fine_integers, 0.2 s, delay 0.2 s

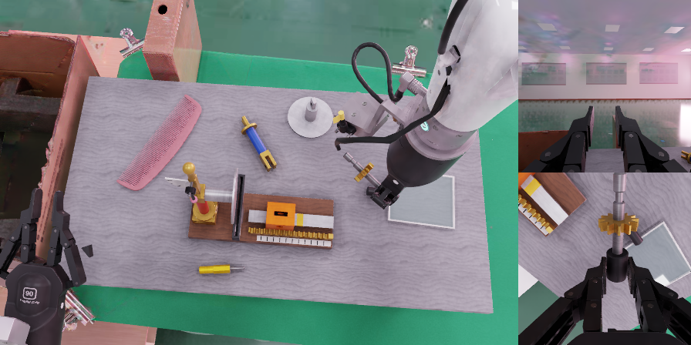R 473 -170 266, 1 -2 -100, 77 -63 2, 22. L 404 294 346, 94 -4 34, -4 -100 0, 24. Camera 232 3 990, 34 3 -94, 8 -100 0
47282,-17048,26582,28195,13388,66,2156,40446,29379,34635,17776,-380,25469,2420

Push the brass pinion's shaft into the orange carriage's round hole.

44005,-13954,26683,29666,11485,-569,0,40453,29405,34659,17783,-378,25460,2418
